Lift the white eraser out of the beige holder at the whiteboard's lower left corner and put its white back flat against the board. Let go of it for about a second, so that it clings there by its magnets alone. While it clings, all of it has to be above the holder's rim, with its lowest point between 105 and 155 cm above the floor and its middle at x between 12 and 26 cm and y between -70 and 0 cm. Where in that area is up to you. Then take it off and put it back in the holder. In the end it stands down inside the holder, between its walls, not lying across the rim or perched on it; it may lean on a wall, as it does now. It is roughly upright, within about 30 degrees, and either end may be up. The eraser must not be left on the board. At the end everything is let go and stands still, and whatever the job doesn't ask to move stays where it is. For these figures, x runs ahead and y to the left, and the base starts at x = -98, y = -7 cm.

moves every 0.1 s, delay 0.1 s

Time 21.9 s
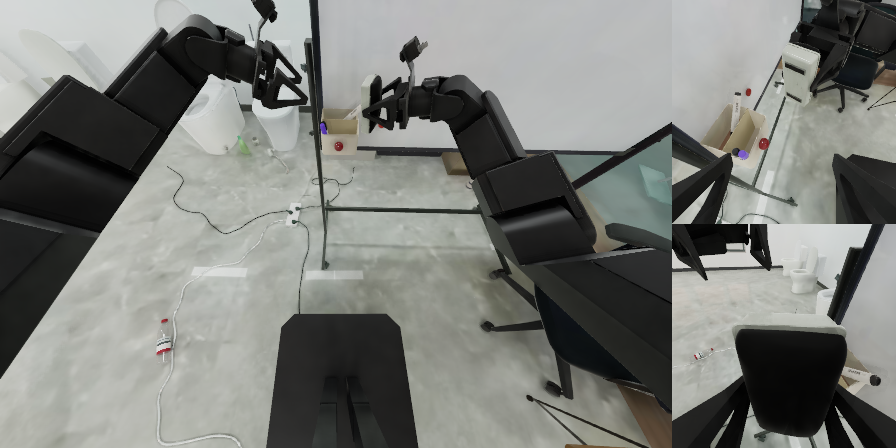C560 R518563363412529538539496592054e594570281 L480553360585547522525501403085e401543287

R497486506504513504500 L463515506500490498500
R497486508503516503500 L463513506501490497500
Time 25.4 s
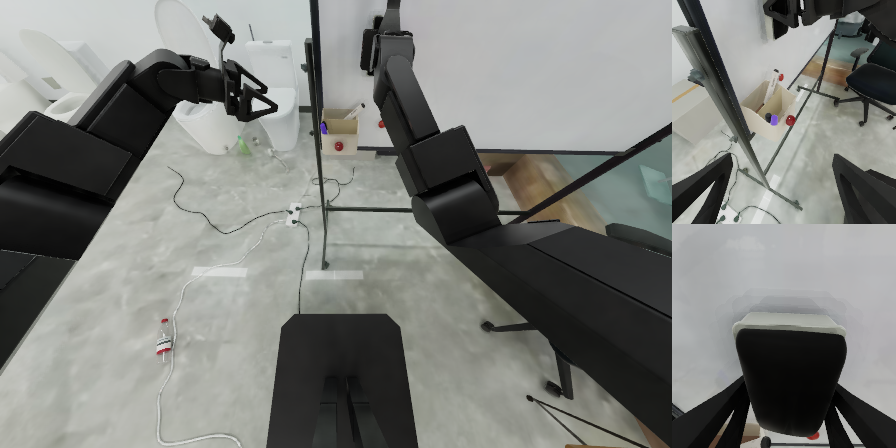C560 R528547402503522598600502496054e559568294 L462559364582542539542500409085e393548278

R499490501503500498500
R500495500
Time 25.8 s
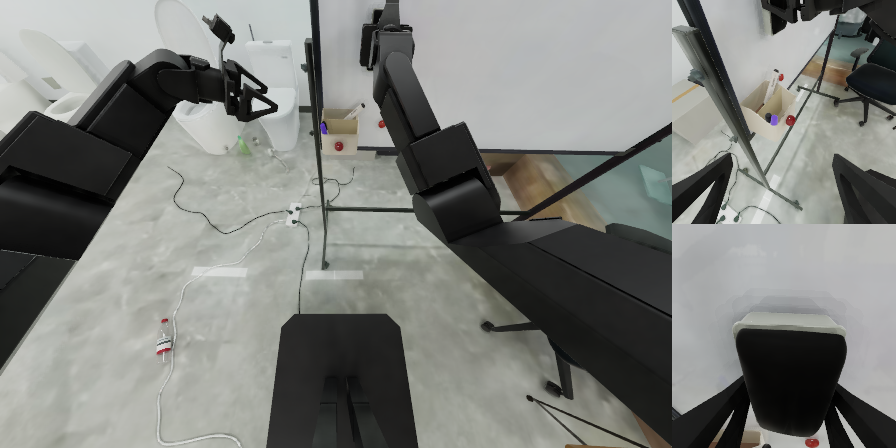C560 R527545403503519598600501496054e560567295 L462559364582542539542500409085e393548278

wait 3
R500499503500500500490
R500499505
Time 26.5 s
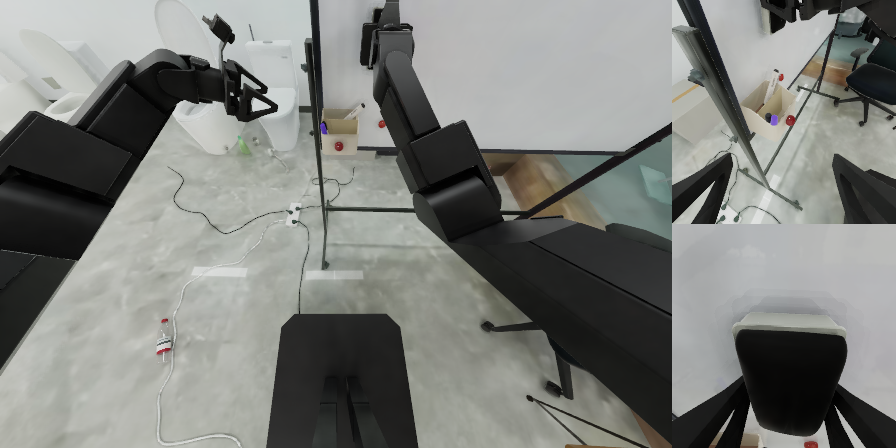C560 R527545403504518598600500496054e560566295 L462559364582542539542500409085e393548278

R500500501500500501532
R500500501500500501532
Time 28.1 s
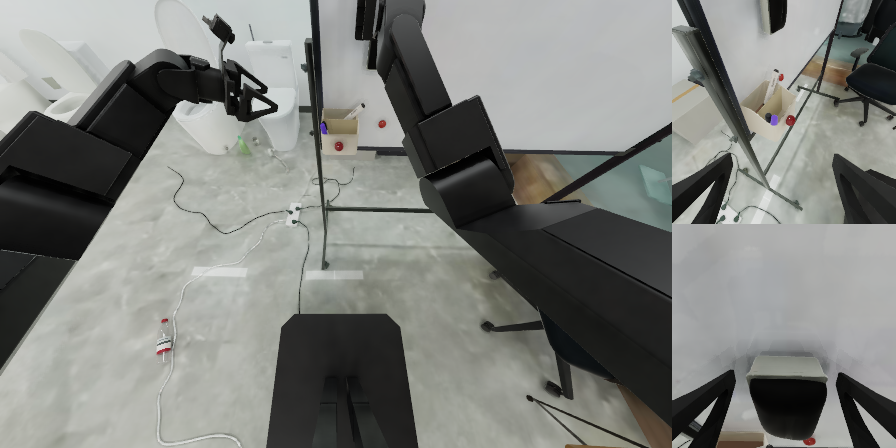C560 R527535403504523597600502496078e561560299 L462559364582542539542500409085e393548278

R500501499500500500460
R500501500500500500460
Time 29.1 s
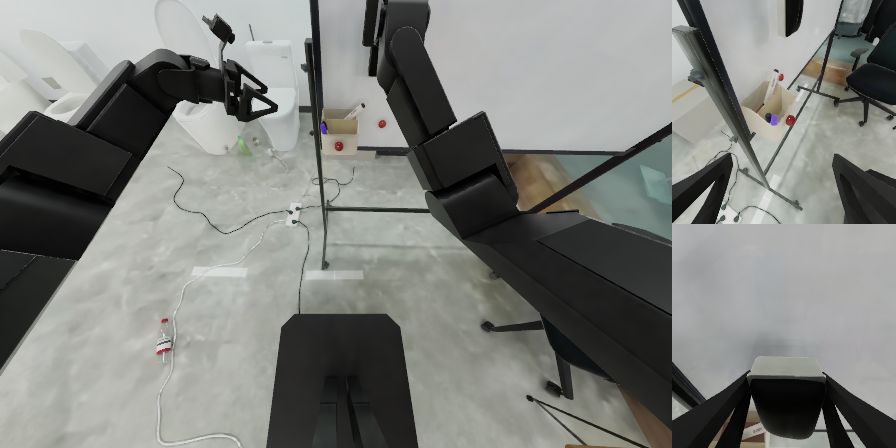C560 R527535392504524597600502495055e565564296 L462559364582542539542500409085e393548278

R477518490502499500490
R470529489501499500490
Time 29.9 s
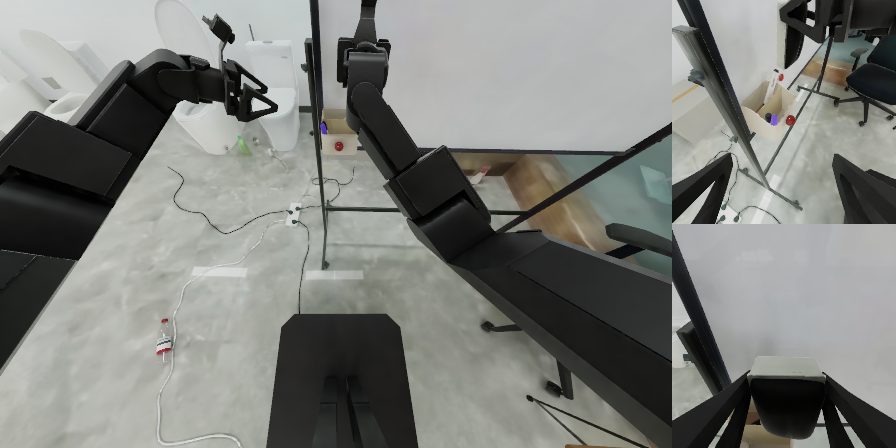C560 R513547386504517598600501495054e557572291 L462559364582542539542500409085e393548278

R489527499
R486530497498500501490
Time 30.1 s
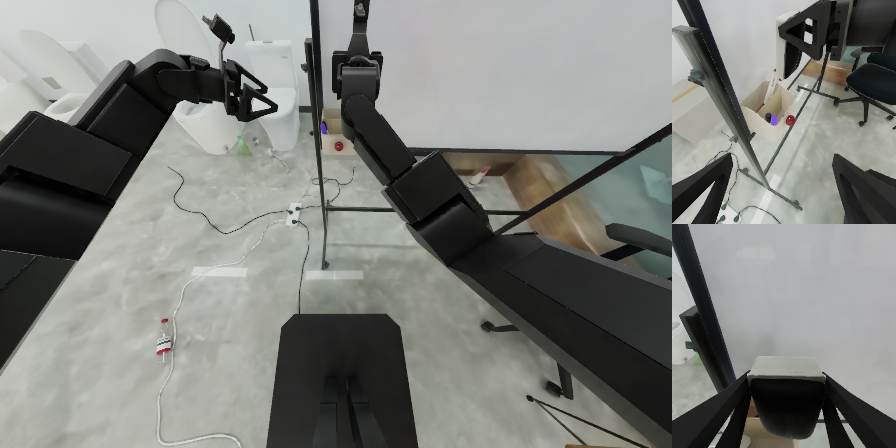C560 R511551386505516599600500495054e557574290 L462559364582542539542500409085e393548278

R486529497
R490522498e497502498
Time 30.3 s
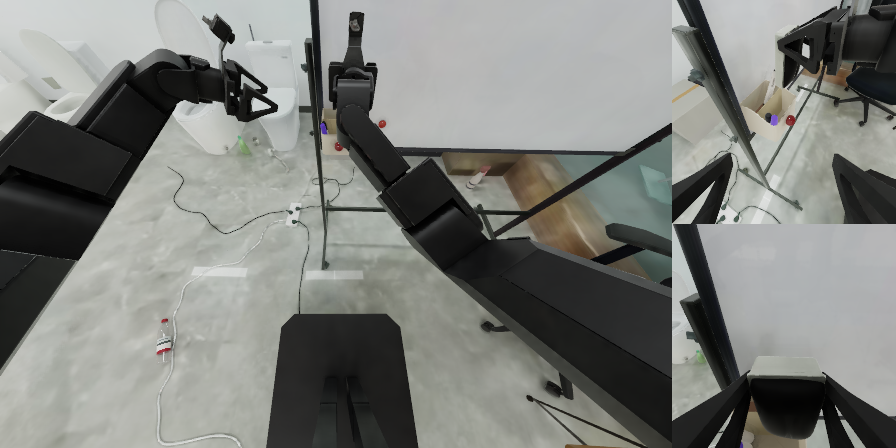C560 R509556385505516599600501495054e555575289 L462559364582542539542500409085e393548278

R492518499e500499501
R494513500
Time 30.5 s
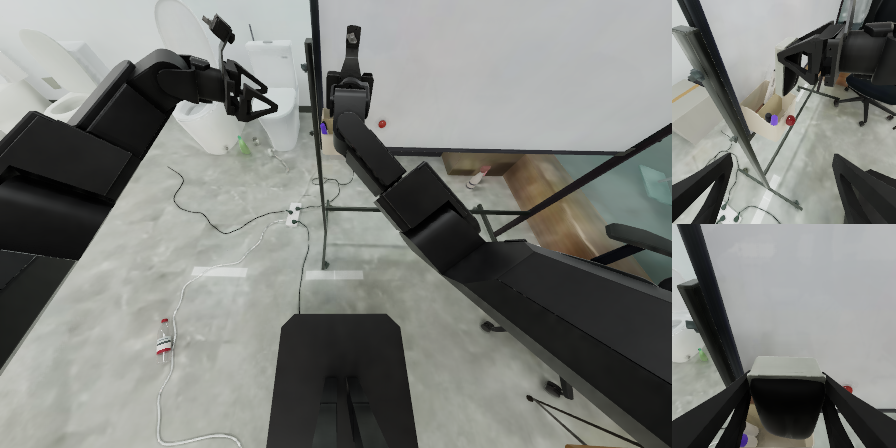C560 R507560385504518598600502496054e554576288 L462559364582542539542500409085e393548278

R499512501
R500512501
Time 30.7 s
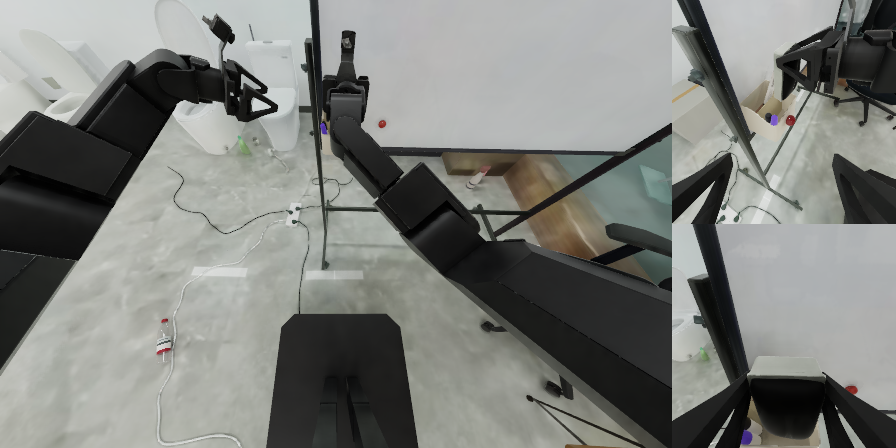C560 R506561385503517598600502496054e554576288 L462559364582542539542500409085e393548278

R499514500
R499517499e503500499
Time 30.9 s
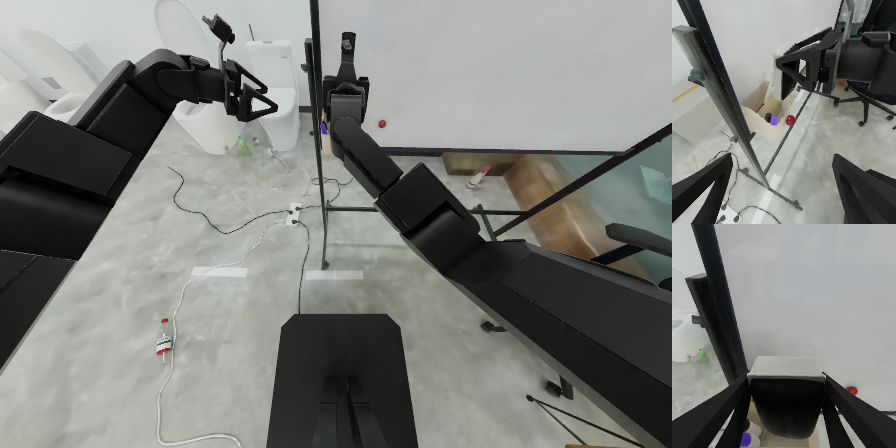C560 R506561385504516599600501496054e554576288 L462559364582542539542500409085e393548278

R499516499e503499500
R500509501
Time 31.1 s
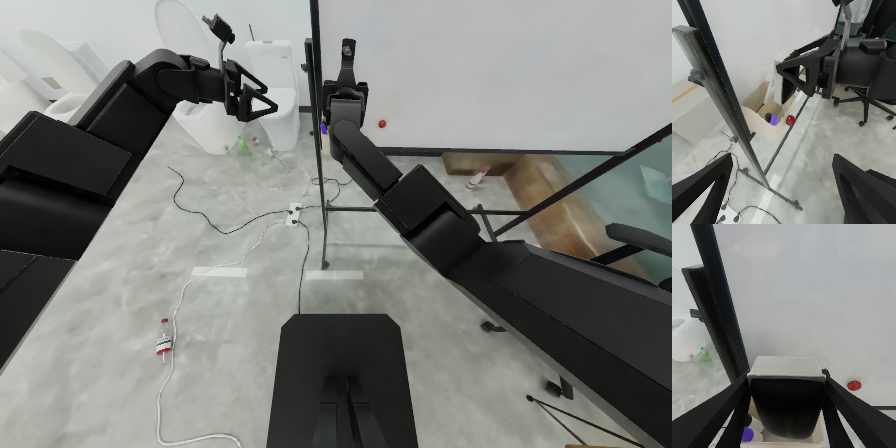C560 R505564384503518598600503496054e554576288 L462559364582542539542500409085e393548278

R503504502
R502503501
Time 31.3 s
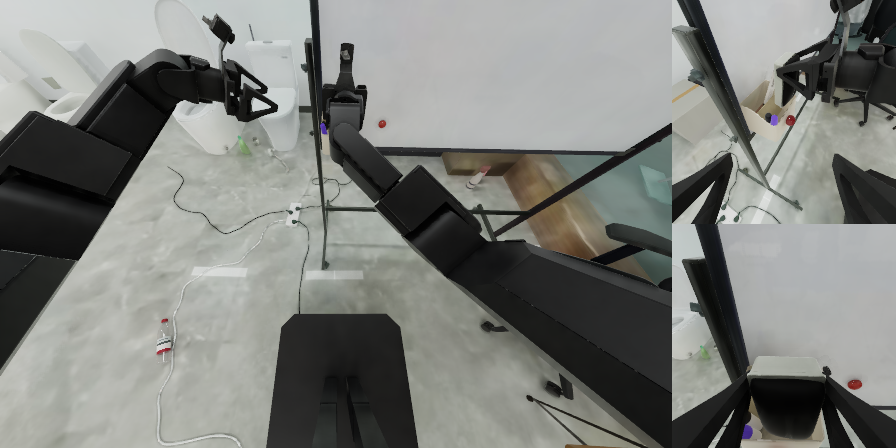C560 R505565384503518598600502496054e555576288 L462559364582542539542500409085e393548278

R502503501
R502502501
R501502501
R502502501
R501502501
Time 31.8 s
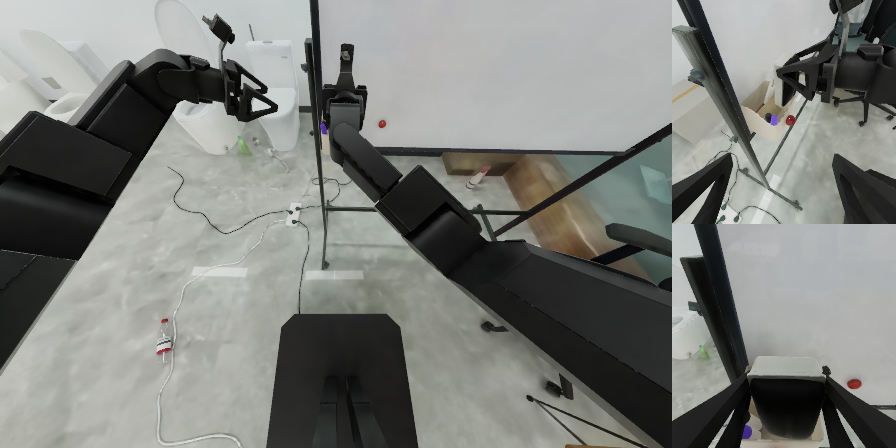C560 R505565384503518598600502496054e555576288 L462559364582542539542500409085e393548278

hold
hold
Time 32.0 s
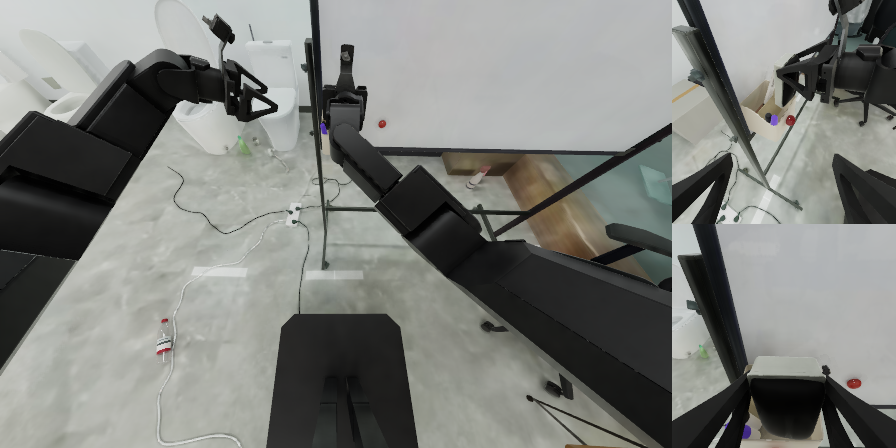C560 R506566385504518598600501496054e555576288 L462559364582542539542500409085e393548278

hold
hold
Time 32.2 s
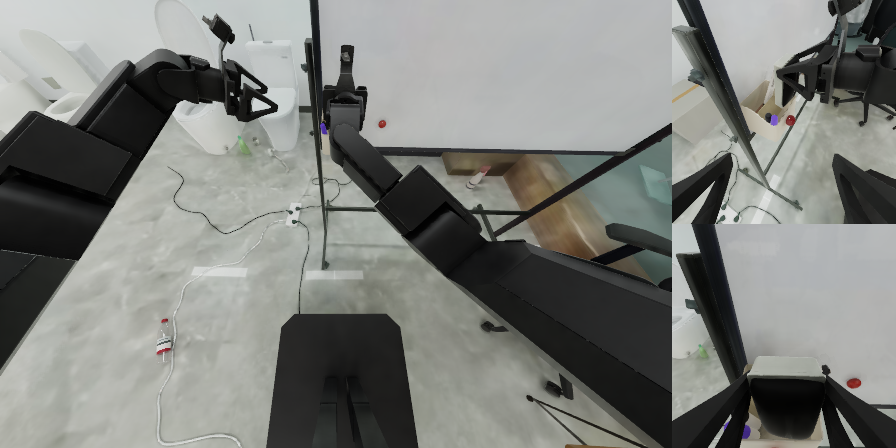C560 R506566385504518598600501496054e555576288 L462559364582542539542500409085e393548278

R501502505501500500505
R502505510
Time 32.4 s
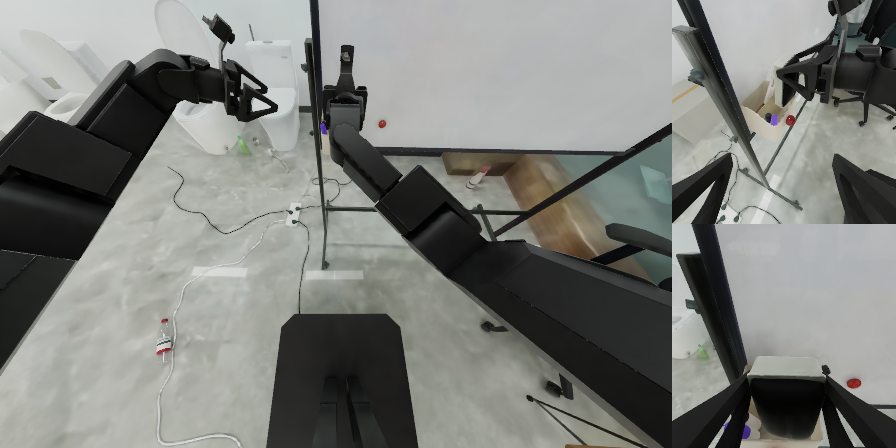C560 R506566385504517598600501496054e555576288 L462559364582542539542500409085e393548278

R502513509
R503516507
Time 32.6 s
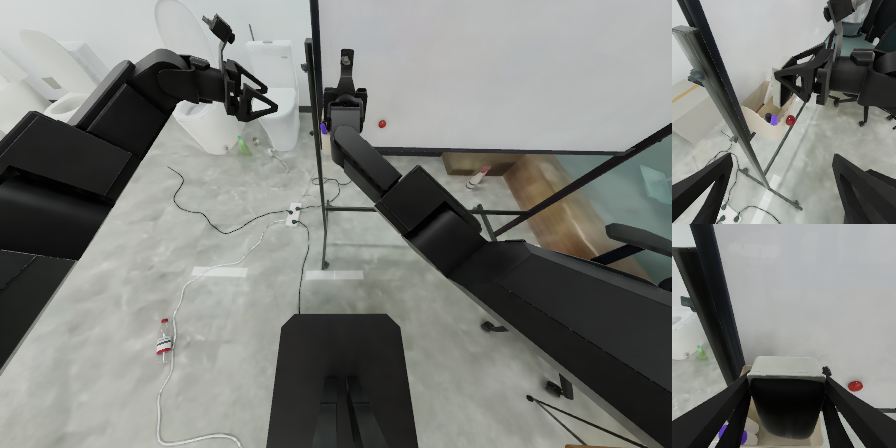C560 R506568386504517598600500496054e555576288 L462559364582542539542500409085e393548278

R501520504
R501523503498501500500e499501499
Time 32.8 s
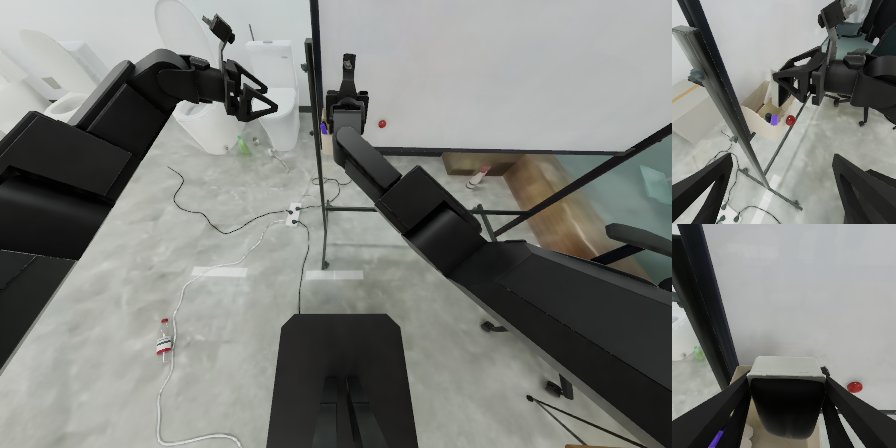C560 R508570388505516599600500495054e555576288 L462559364582542539542500409085e393548278

R498532500496500501500e498503498
R496536500496499499500
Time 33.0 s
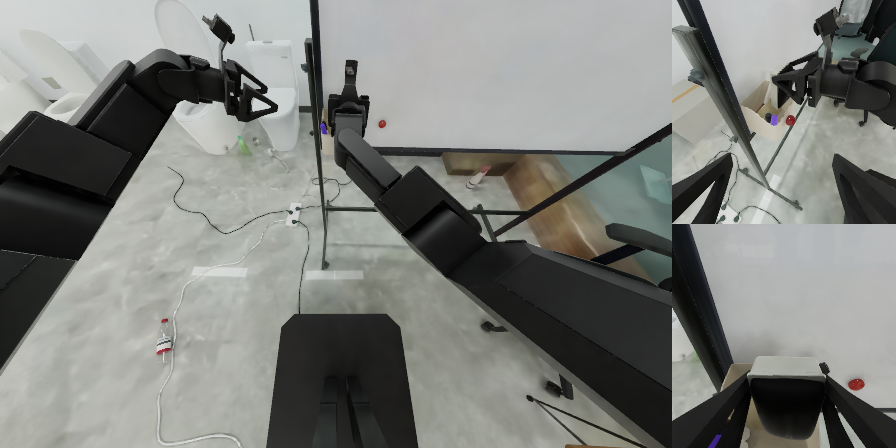C560 R509574389505517598600501495054e555576288 L462559364582542539542500409085e393548278

R497534499496500499500
R497531499496500500500
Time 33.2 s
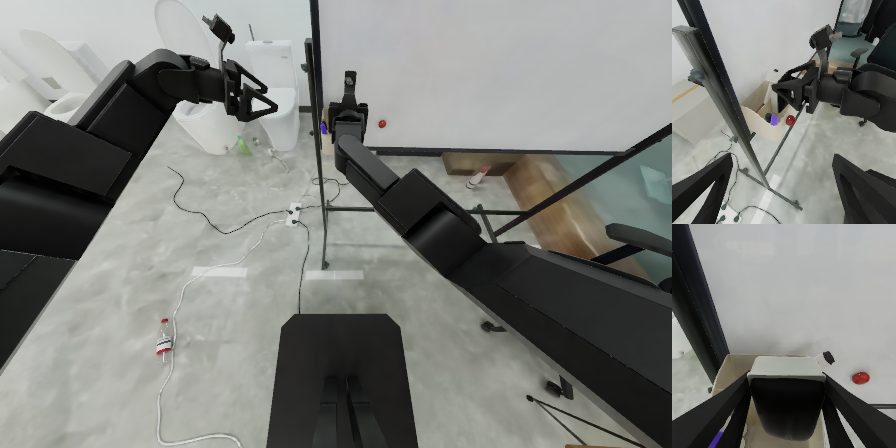C560 R509580390505518598600500494054e555577287 L462559364582542539542500409085e393548278

R493523498497499501500
R493517498
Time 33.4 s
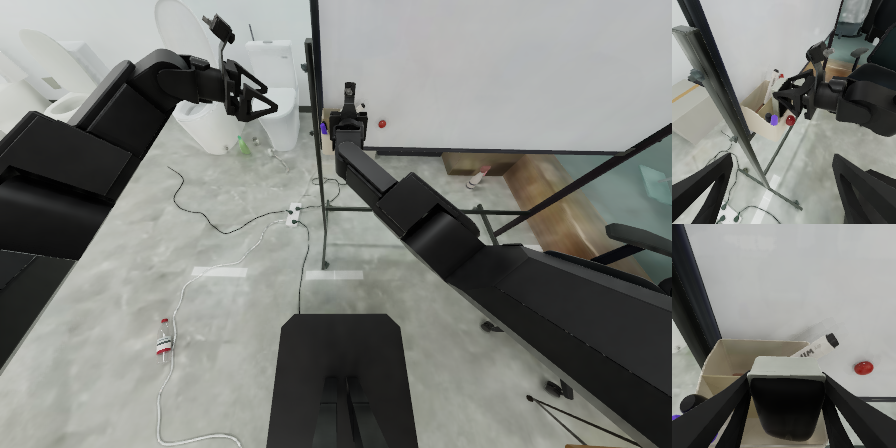C560 R509585390505520598600499495054e554578286 L462559364582542539542500409085e393548278

R495511498
R495507498
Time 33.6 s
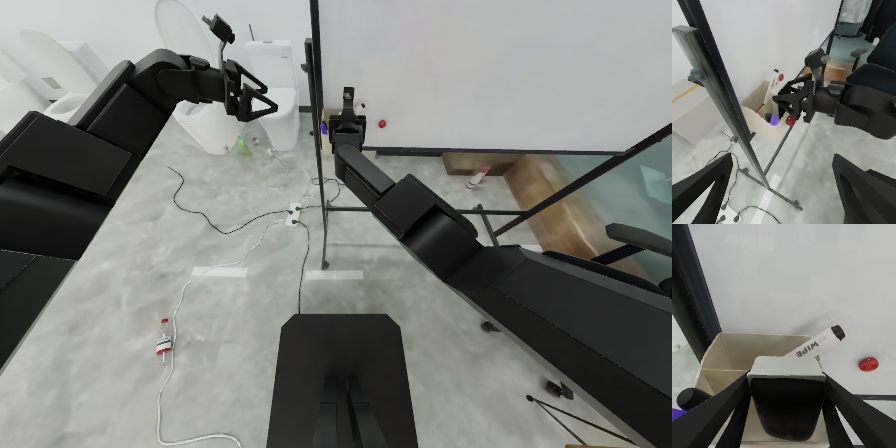C560 R509587390505520598600499495054e554578286 L462559364582542539542500409085e393548278

R495503497499500502528
R494502497499499502528
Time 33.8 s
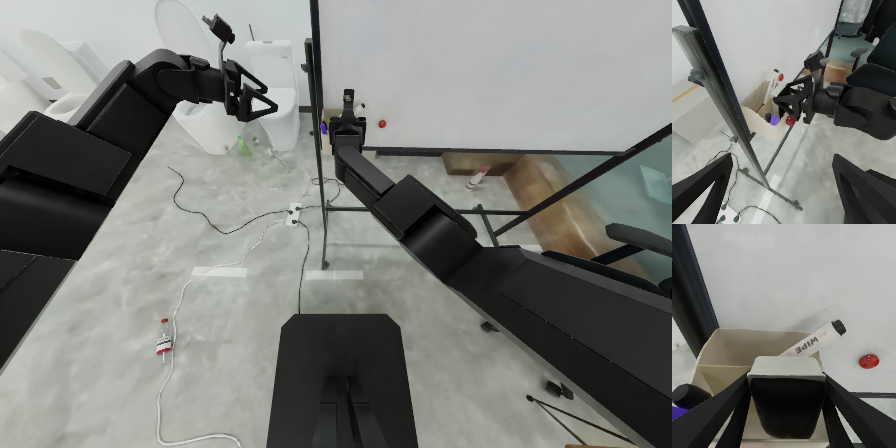C560 R509588390506520598600498495059e554578286 L462559364582542539542500409085e393548278

R494502497499499502520e501497503
R495502497e502496503
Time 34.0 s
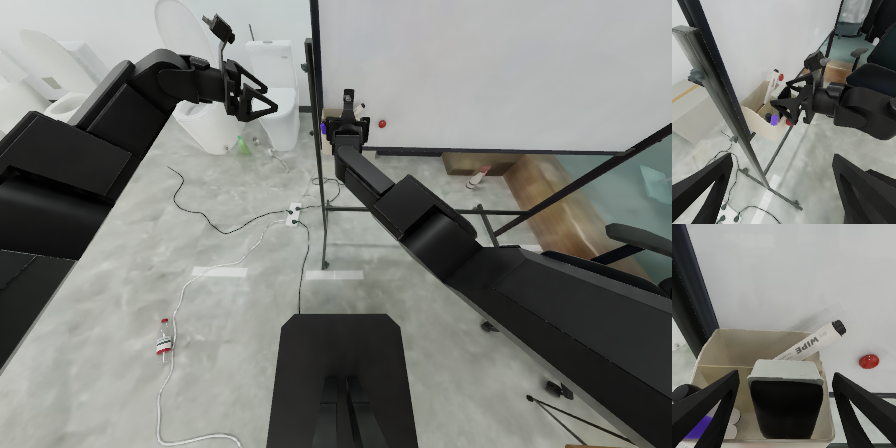C560 R509589390506522597600500494080e553578286 L462559364582542539542500409085e393548278

R495493492
R495490485
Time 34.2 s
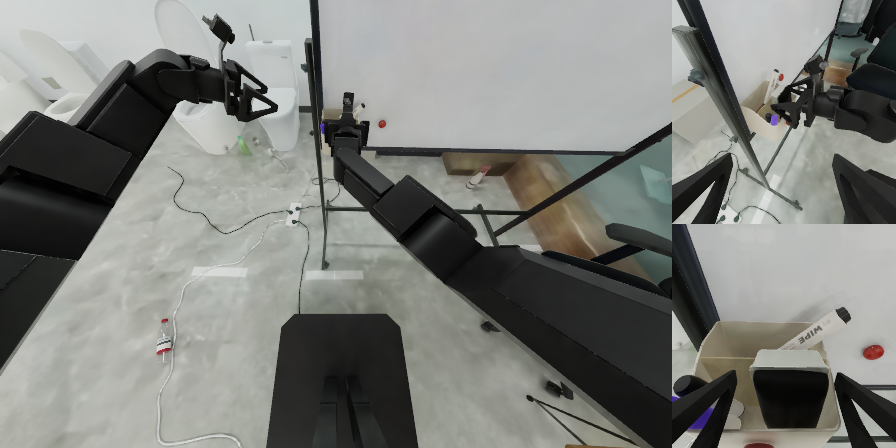C560 R508590389506523597600500494082e553578286 L462559364582542539542500409085e393548278

R494485477
R500491472
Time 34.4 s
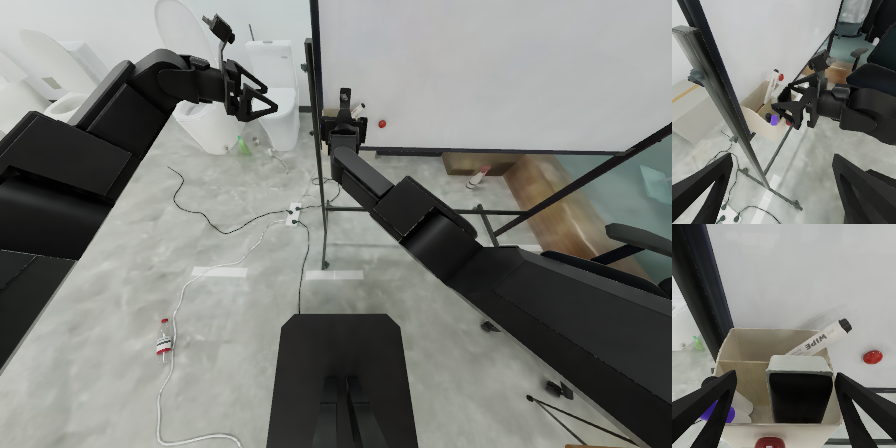C560 R506586386504521598600501495082e554579286 L462559364582542539542500409085e393548278

R502492472
R499490476
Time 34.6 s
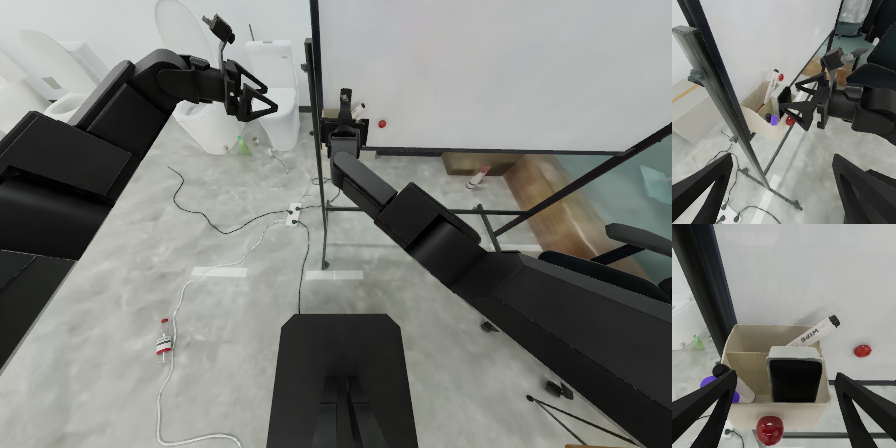C560 R506584381505522597600500495082e556581284 L462559364582542539542500409085e393548278

R498490480
R498493484
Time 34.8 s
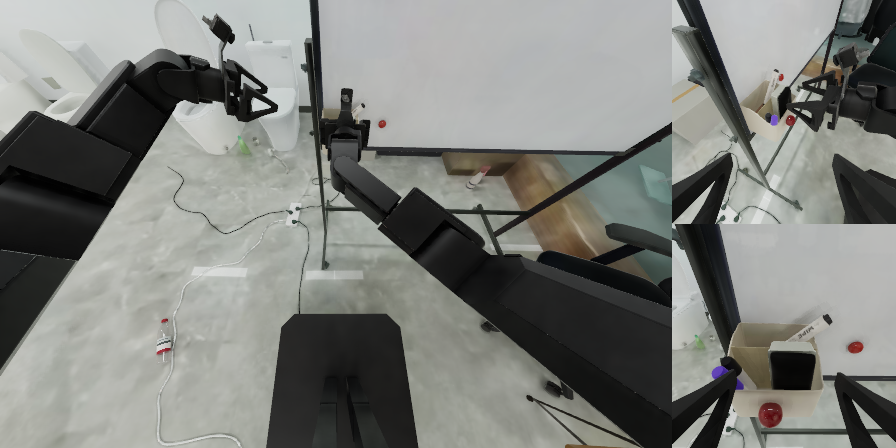C560 R506582377505521598600501495082e558582283 L462559364582542539542500409085e393548278

R500499489e509497502
R501500491e509497503
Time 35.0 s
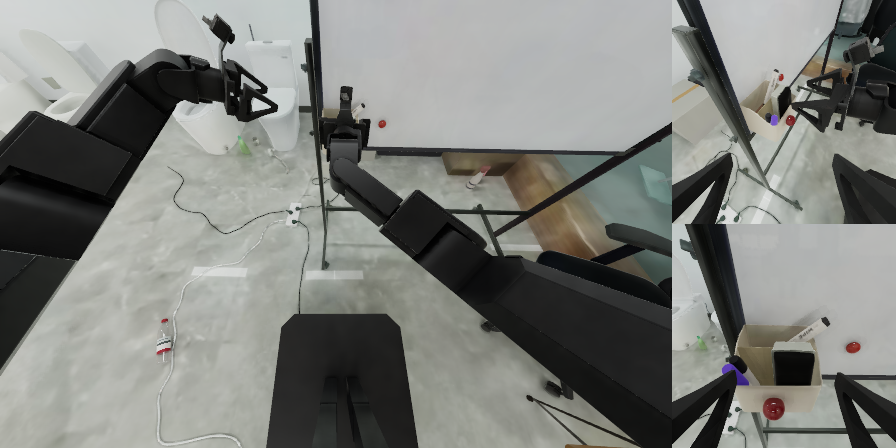C560 R506580374504521598600501495082e559582282 L462559364582542539542500409085e393548278

R501499492
R501495492
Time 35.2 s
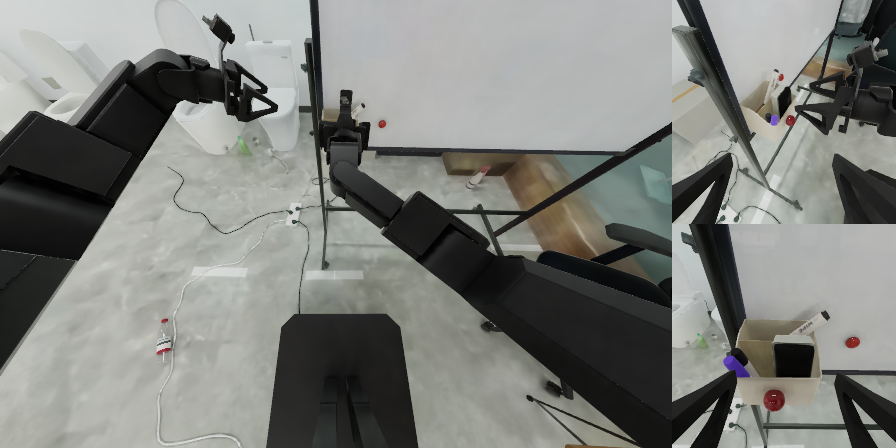C560 R506581373504522598600501495082e560582282 L462559364582542539542500409085e393548278

R500495492
R501497493
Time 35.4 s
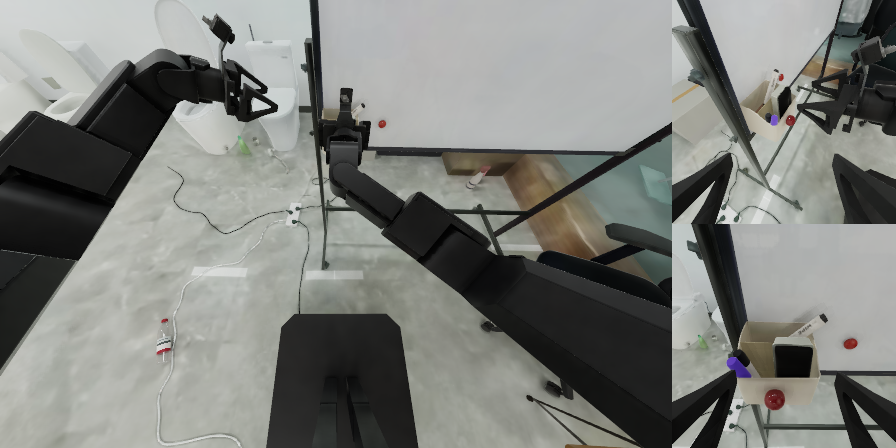C560 R505579371504521598600501496082e560582282 L462559364582542539542500409085e393548278

R502498493
R501500494
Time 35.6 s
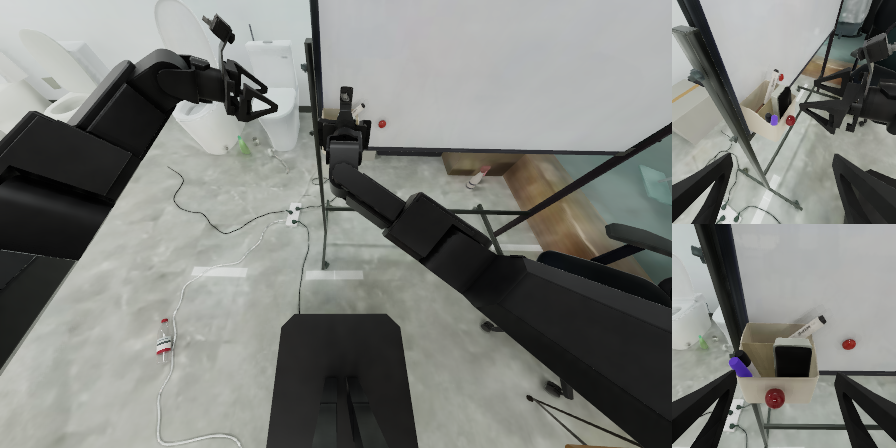C560 R506578370504521598600501495082e561582283 L462559364582542539542500409085e393548278

R501501496
R502503498
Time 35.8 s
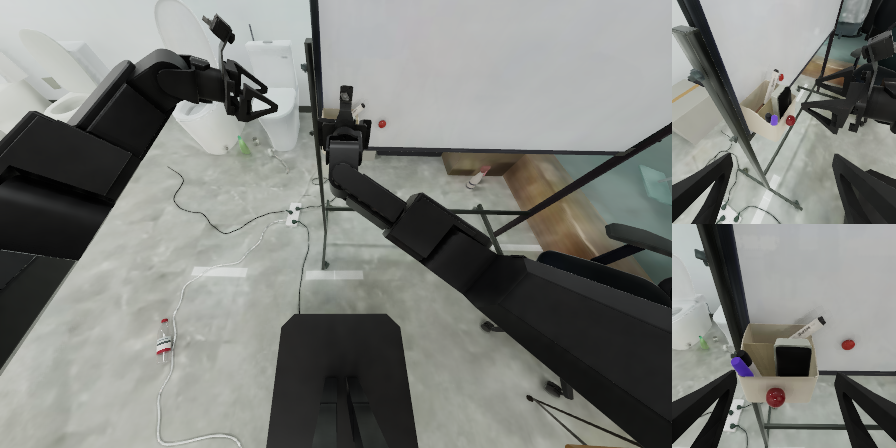C560 R505577370504521598600501496082e561582283 L462559364582542539542500409085e393548278

R503504498
R503504498
R502504498
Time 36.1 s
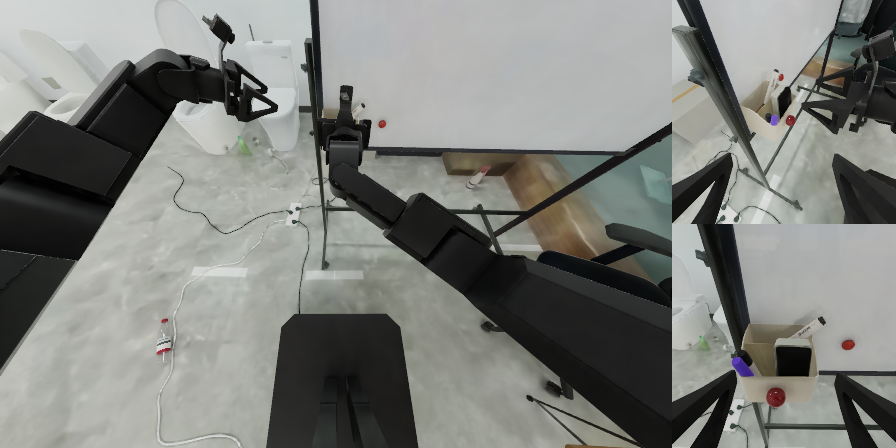C560 R505577370504520598600501496082e561582283 L462559364582542539542500409085e393548278

R501503499
R500502499
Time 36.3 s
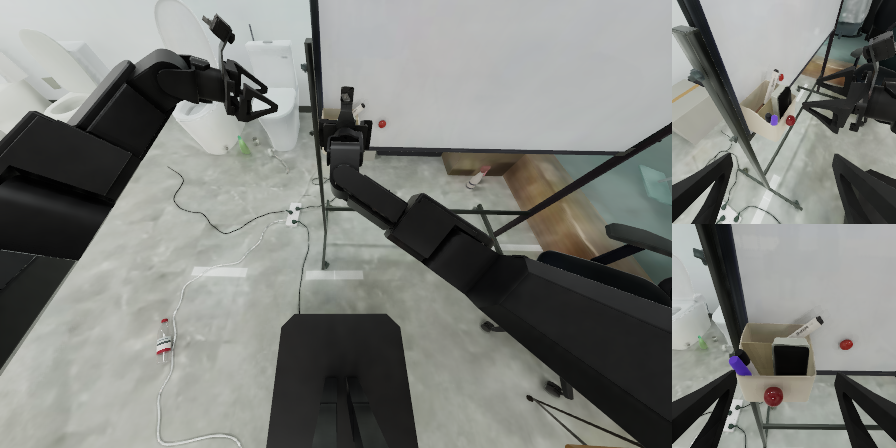C560 R506578369504521598600501496082e562582283 L462559364582542539542500409085e393548278

hold
hold
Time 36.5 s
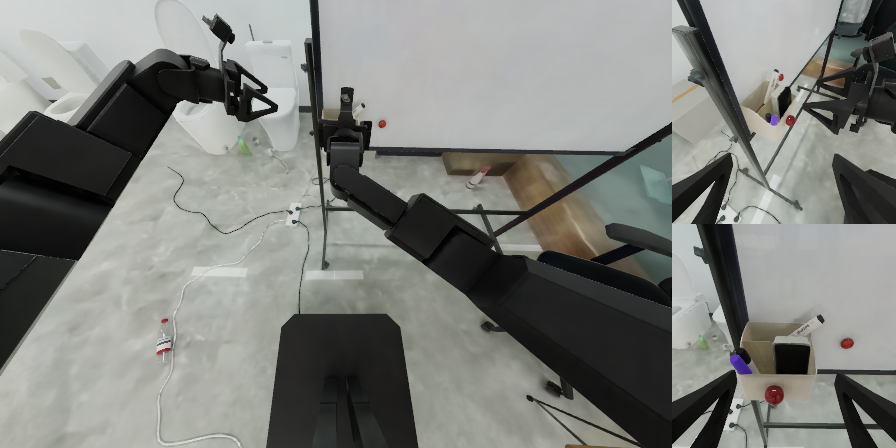C560 R506578369504521598600501496082e562582283 L462559364582542539542500409085e393548278

hold
hold
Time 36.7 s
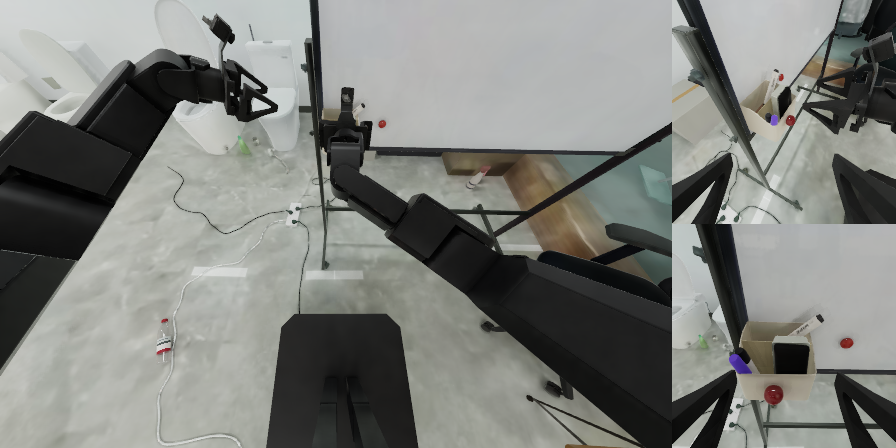C560 R506578369504521598600501496082e562582283 L462559364582542539542500409085e393548278

hold
hold
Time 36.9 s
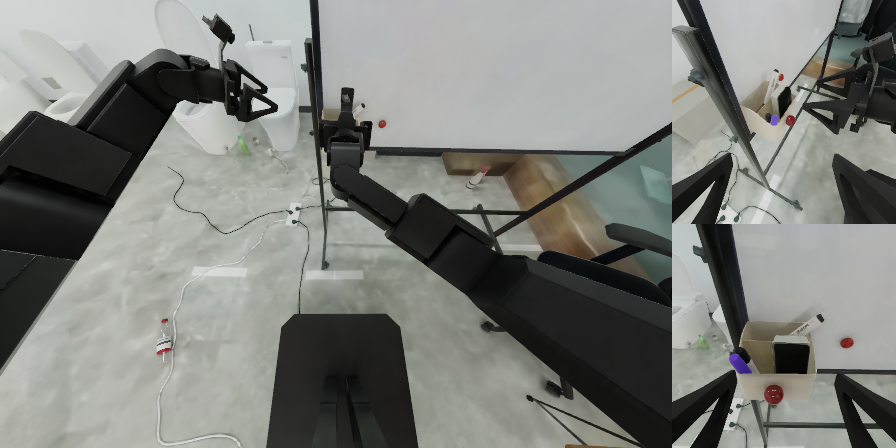C560 R506578369504521598600501496082e562582283 L462559364582542539542500409085e393548278

hold
hold
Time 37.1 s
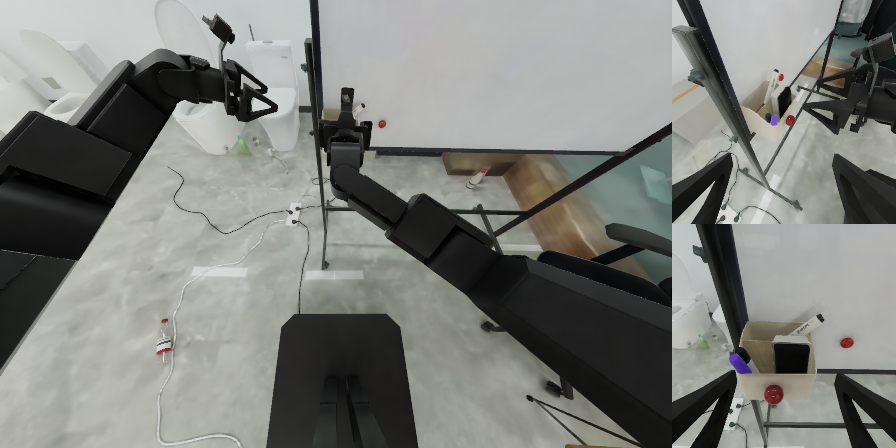C560 R506578369504521598600501496082e562582283 L462559364582542539542500409085e393548278

hold
hold
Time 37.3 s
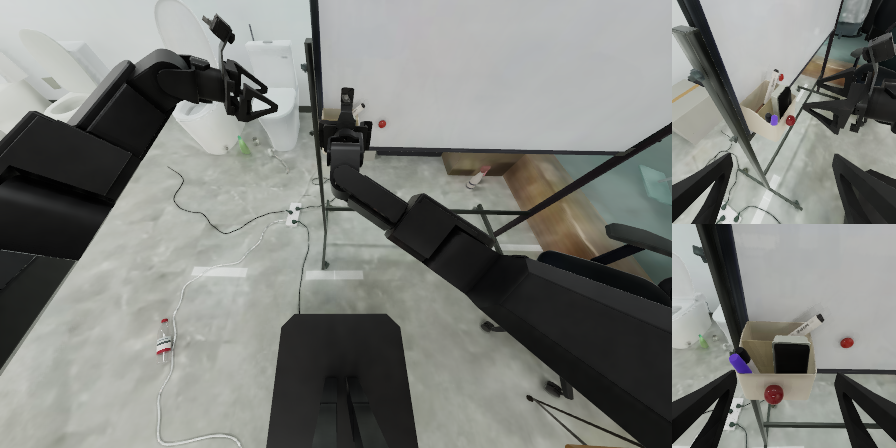C560 R506578369504521598600501496082e562582283 L462559364582542539542500409085e393548278

hold
hold
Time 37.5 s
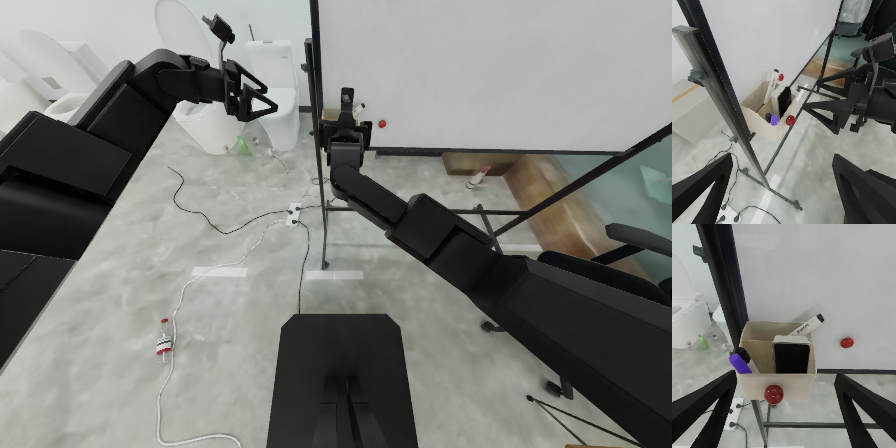C560 R506578369504521598600501496082e562582283 L462559364582542539542500409085e393548278

done
